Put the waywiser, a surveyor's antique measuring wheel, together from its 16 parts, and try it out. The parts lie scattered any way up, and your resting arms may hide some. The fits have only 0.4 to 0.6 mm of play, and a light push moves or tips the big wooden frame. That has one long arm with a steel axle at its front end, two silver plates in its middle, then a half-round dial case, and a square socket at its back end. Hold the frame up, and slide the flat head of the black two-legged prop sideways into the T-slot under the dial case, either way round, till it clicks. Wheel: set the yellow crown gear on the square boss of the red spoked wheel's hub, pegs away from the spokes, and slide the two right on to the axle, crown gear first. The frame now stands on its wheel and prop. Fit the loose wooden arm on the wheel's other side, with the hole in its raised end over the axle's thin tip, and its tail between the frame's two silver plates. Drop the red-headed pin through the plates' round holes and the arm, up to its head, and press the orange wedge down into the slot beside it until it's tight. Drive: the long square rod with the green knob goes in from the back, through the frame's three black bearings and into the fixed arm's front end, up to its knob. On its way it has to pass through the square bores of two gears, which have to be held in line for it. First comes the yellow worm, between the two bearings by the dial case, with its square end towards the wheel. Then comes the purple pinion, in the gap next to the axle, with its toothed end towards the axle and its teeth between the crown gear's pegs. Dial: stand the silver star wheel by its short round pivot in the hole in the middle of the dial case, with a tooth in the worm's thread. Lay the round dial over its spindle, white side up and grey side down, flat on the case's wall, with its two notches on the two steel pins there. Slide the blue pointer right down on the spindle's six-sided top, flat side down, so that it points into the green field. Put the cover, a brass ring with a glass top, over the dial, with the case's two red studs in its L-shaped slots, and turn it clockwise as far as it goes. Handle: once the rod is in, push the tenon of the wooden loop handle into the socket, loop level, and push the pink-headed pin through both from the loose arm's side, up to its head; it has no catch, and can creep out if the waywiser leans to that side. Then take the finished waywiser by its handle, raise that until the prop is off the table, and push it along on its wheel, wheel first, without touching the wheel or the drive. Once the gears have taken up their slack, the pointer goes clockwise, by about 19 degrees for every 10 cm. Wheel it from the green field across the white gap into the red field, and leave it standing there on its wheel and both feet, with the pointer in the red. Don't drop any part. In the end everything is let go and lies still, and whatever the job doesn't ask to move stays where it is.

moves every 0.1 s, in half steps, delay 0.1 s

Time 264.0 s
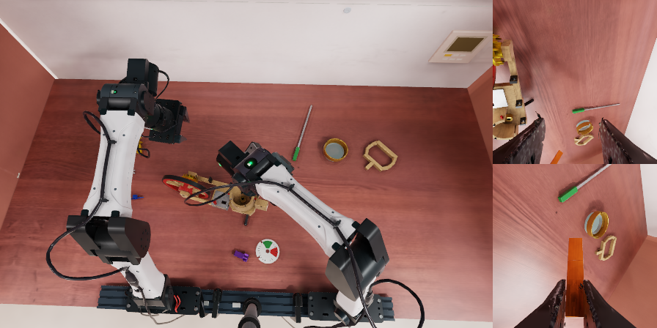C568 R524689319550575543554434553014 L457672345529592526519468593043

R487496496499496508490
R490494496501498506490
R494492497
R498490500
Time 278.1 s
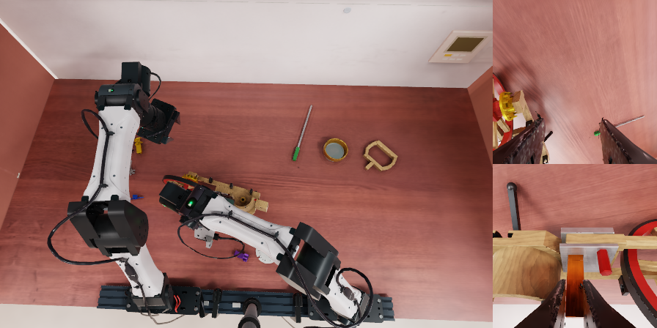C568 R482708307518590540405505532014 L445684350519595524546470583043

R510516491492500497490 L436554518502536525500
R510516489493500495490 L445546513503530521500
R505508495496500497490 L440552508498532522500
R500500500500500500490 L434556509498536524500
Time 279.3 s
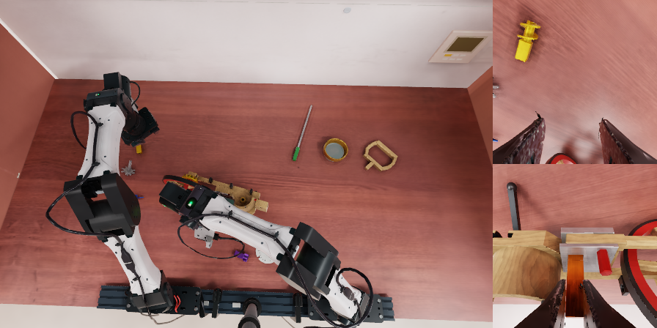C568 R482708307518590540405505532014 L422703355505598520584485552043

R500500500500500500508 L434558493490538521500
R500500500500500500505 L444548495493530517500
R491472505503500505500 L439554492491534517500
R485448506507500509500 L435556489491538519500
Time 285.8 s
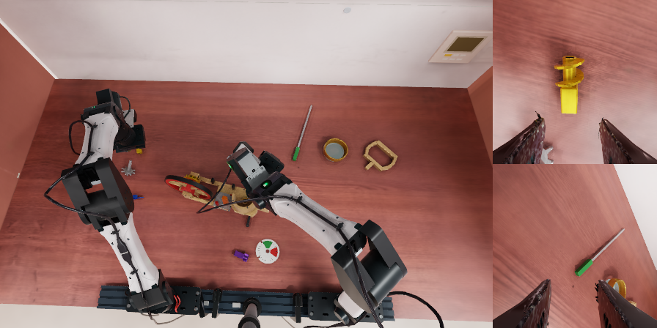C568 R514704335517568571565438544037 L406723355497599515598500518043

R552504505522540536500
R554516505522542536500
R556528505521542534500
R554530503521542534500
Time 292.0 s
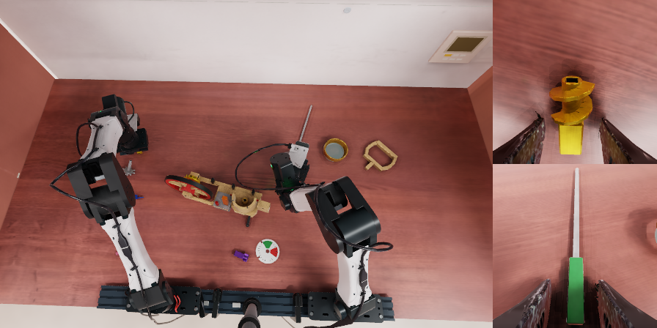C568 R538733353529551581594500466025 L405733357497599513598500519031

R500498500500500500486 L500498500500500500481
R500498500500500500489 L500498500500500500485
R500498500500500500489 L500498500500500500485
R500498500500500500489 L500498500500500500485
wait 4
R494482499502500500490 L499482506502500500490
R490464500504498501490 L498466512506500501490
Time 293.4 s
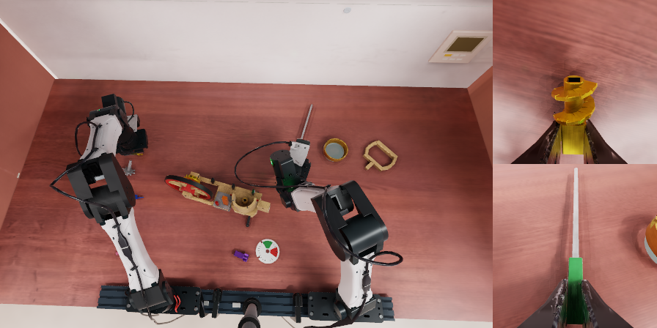C568 R538726353528552581595499467011 L405730355498600509598500519016

R525468445491462505490 L515360529520506501490
R518486438489452506490 L534356528522512500490
R504498438489448504490 L555372513518520499490
R493498442491448505490 L575392498515530496490
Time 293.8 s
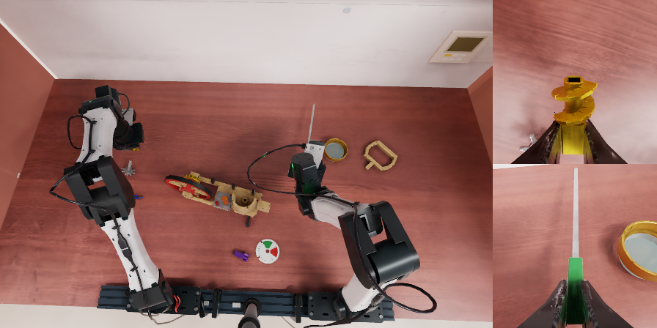C568 R545721345516556581598501480012 L406721354499600508598500518016

R488498449493452505490 L578410493513532496490
R488496451495452505490 L580420481509536495490
R488496449495452505490 L582424469505536495490
R488498447495454503490 L578428468505536495490
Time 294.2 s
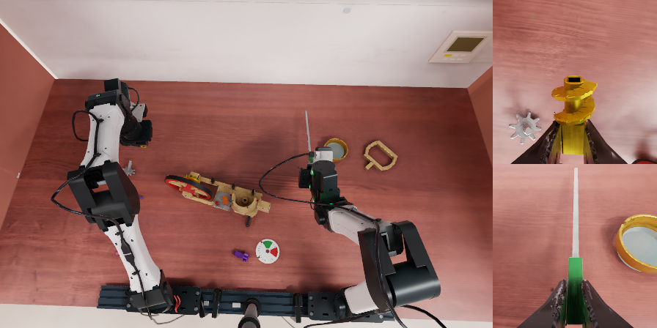C568 R547719337497560580600504501012 L418712351501600507600499500016

R487498445495454505490 L581424467509538493490
R487498441495452505490 L581422463509540493490
R487498443495454505490 L576426460507538493490
R486492447497452506490 L576428458507538493490
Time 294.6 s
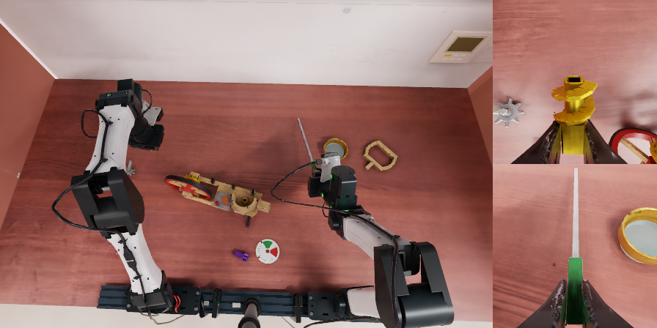C568 R549718331483562577598506516012 L427706345503600505599497484016

R486488451499450506490 L577432452508540491490
R485486455501452504490 L571436451508538491490
R483484455503450505490 L569436449508538491490
R485480457503450505490 L570436443506540491490
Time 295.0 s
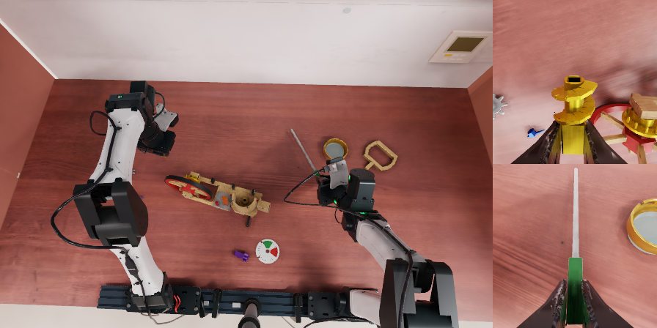C568 R552718323467566567593511535012 L437700337506600502593495464016

R487474467507452505490 L564442444506538491490
R486468473511452506490 L564442442506538491490
R488466474513454508490 L563444435506540491490
R488470476511458508490 L557448438506536491490
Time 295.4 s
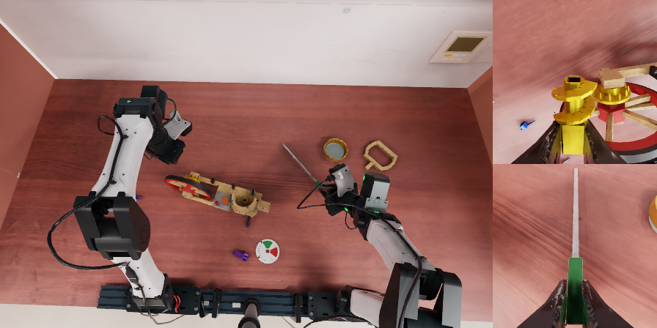C568 R553718315453569556585517550012 L445695328508600498585492448016

R490468476513458508490 L557448436506540489490
R494468475513458510490 L558450431504542488490
R493474481515464509490 L551456439504536488490
R495476481515464509490 L552460444504540487490
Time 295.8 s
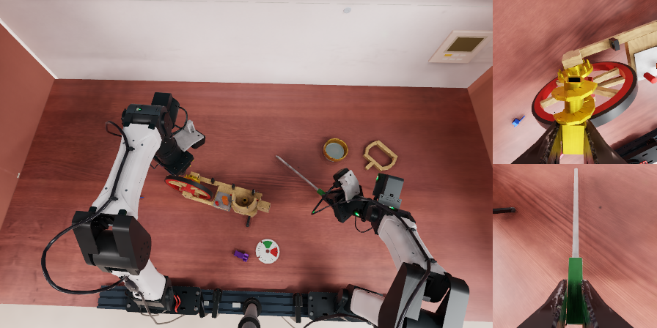C568 R554716309444568547577521561012 L451691320509599495575490434016

R496478473511462510490 L554464446502544486490
R501476470512462512490 L562470456502552486490
R502476474516460511490 L567472473503554484490
R505478472517458509490 L566476481503554484490
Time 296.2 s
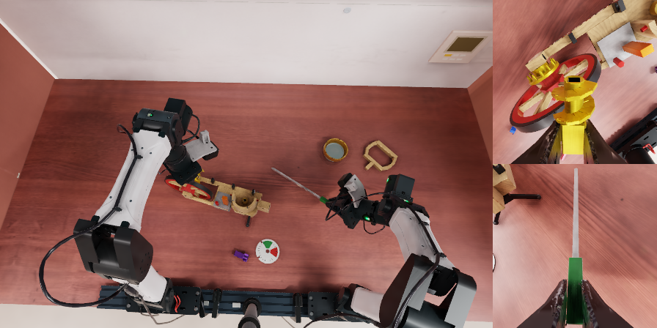C568 R556713302435567535566527570012 L458689313510599491558486420016

R507480473515458507490 L565478488503554484490
R507478473519456509490 L567484501503556484490
R507476473520456511490 L568490505499556484490
R491480480524458516490 L571496510499556482490
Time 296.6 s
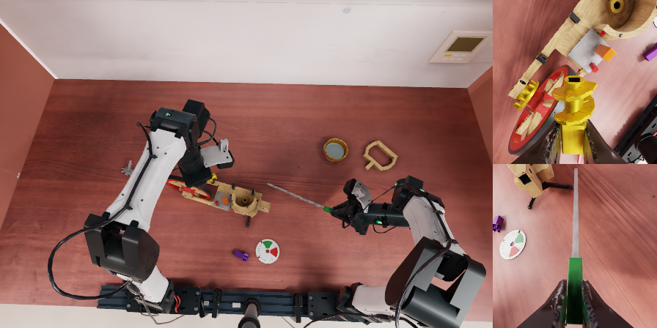C568 R558708294424562518547535581012 L467690312510598484531482407016

R476484486525462518490 L573498512499556482490
R467500503524476512490 L575502512499556482490
R465512518523488508490 L577504513497554479490
R469510517515496509490 L578508509497554479490
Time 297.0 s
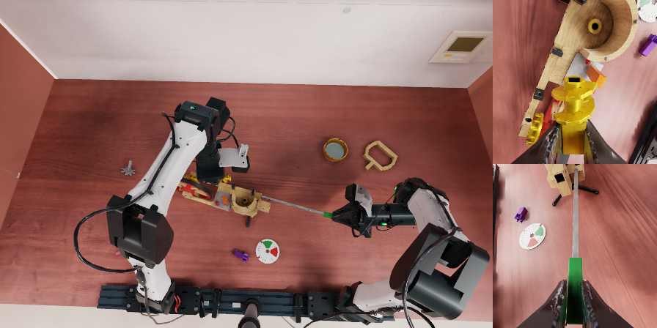C568 R557708294420558513534526591012 L476693315509597478503478403016

R472506499502500512490 L578508507497554479490
R479504492496502512490 L578514505497554479490
R479504492496502510490 L574516506500548478490
R481504493496502510490 L558510504499536480490
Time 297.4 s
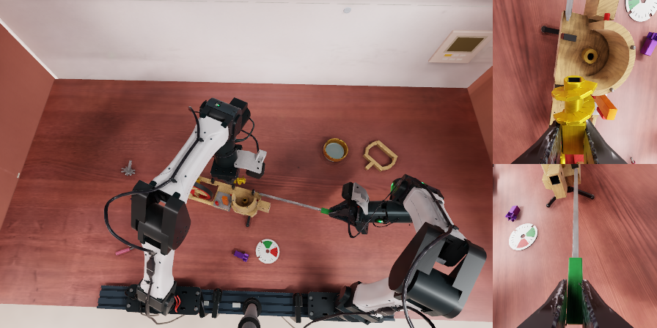C568 R556708295419558514533524591012 L485699316508596472477475406016

R481504493496502510490 L539510498499524484490
R485502495499502508490 L529510499500516486490
R490500498499502506490 L523512494498512489490
R494500499 L518516491495508491490
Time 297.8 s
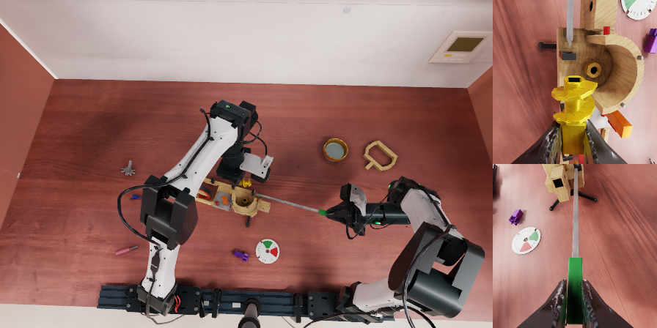C568 R553709293418555514532526591012 L488702317508596472467476409016

L514520490495506495490
L511518492497504495490
L509514493
L505514495
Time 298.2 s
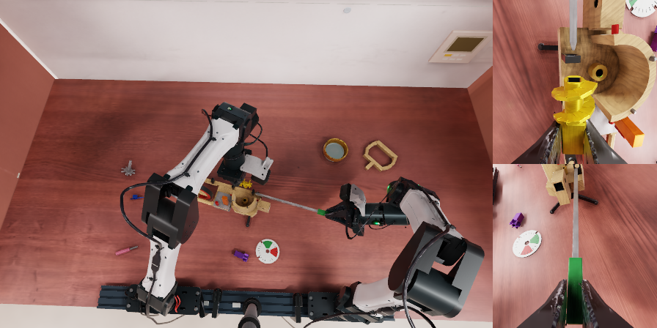C568 R553709294417554514533526591012 L488706317507595471466475409016

L503514496499500496490
L505510495
L507502493
L507498495
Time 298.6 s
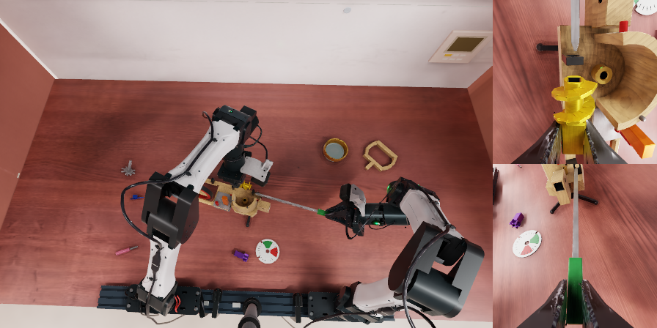C568 R553709294417554514533526591012 L488708317507595470466474410016

L507496495
L507496495
L507496495
L507496495
L507494497
L507494497
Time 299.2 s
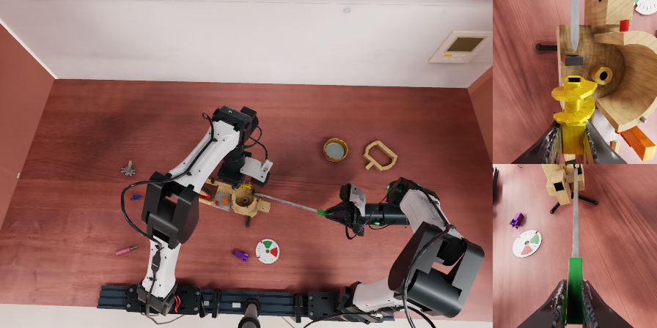C568 R553709294417554514533526591012 L488708317507595470466474410016

L507494497
L506494499
L502494498
L502494500
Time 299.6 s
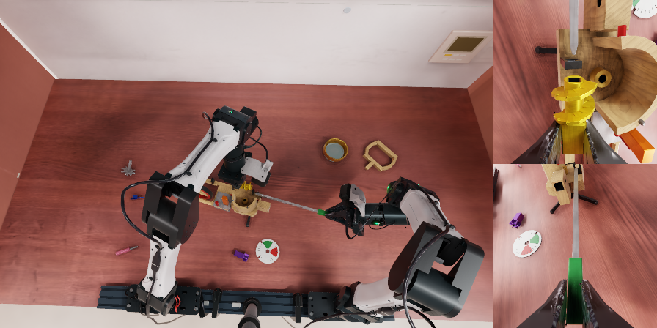C568 R553709294417554514533526591012 L488708316509595469466474410016

L500494500
L500496500
L500496502
L500496500
L500496500
L500496500
L500496502
L500496502
L500496500
R502500500 L502496500
R506498501500500502490 L504498499
R508498503 L506502499
R509496506 L506504499502500502490
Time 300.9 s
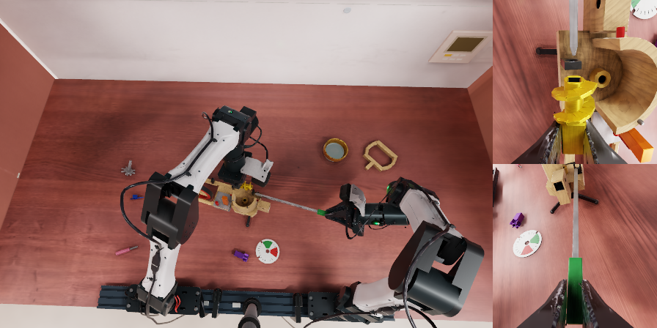C568 R553709293417554513532528591012 L488708317509595470465475410016

R509492508 L507506497
R509492508 L505508495
R509492510 L501510496
R509490510 L499512496
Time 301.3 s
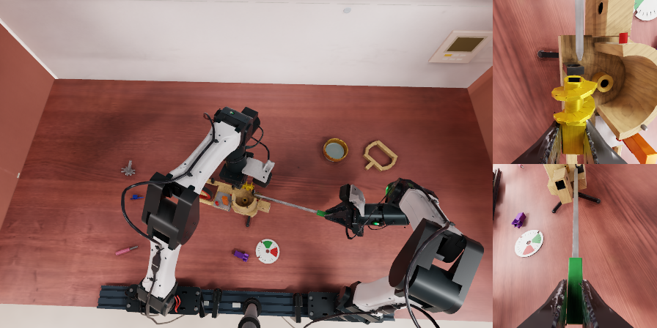C568 R553709293416553513532528591012 L489709316509595470465475410016

R509490510 L498510498
R509492510 L496508497
R507494507 L494506499
R505496505 L492504501
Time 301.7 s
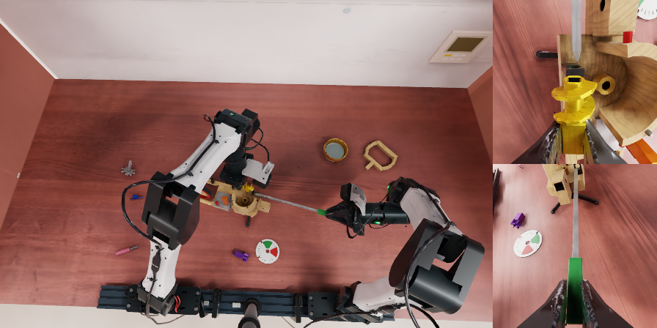C568 R553709294417553513532527591012 L489710316509595470465475410016

R502498502 L491504503
L491504503
L491504503
L494502501
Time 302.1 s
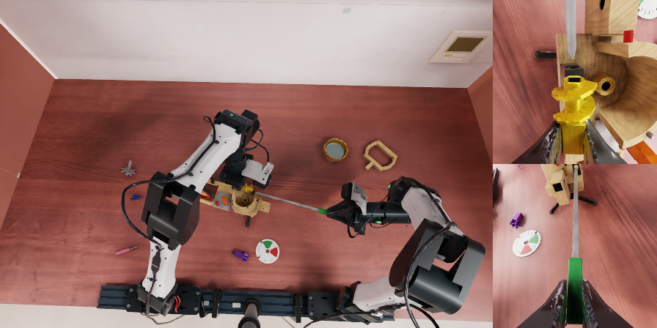C568 R554708294417554514532526591012 L489711316509595470465475410016

L493502503
L493502503
L493502503
L493500503
L493500503
L493500503
L496500501
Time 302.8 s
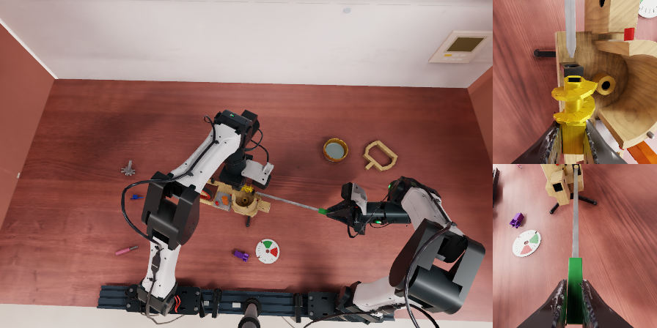C568 R554708294417554514532526591012 L489711316508595470465475410016

hold
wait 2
L502502498
L505504497
L503506496502500502490
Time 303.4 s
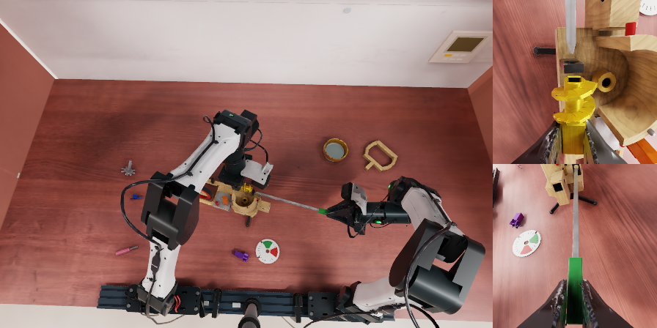C568 R554708294417554514532526591012 L488711316508595470465475410016

L503508496
L503508496501498506490
L503508496501498508490
L501510496500498510490
